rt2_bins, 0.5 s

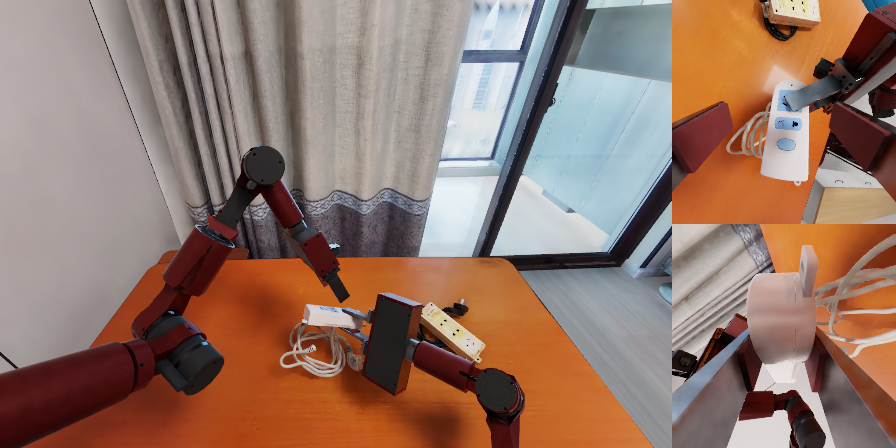R 487 -25 134, 63 73 -26, -56 20 -80, 28. L 526 6 192, -19 -47 -86, -84 -38 39, 84. Base. Camera 89 0 649, 83 0 -56, 0 -100 0

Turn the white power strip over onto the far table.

0 156 120 156 118 100 150 255 128 128 128 128 128 128 26 128 128 128
